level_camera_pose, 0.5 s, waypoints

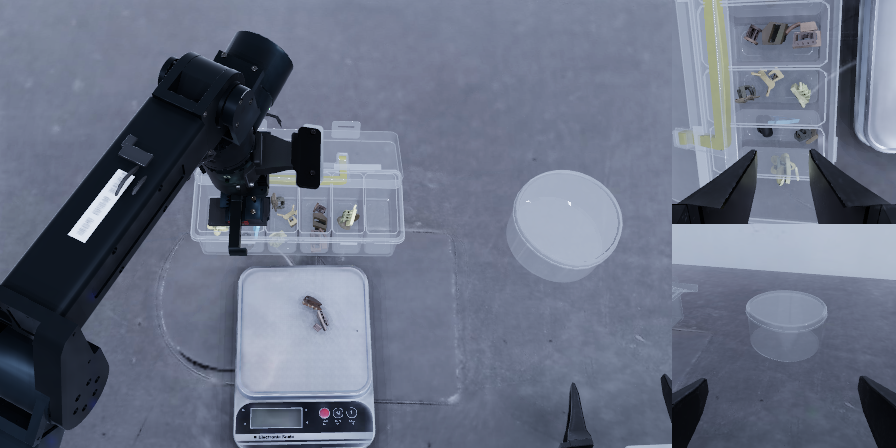R 308 781 225, -7 22 97, 100 -4 8, 88. L -62 801 443, 11 98 13, -1 13 -99, 29. Camera 892, 4 89 46, 100 -4 0
R577695306493522597600496508088 L484700361511598513499513401029

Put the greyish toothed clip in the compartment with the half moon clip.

L495698345507600504444508417028
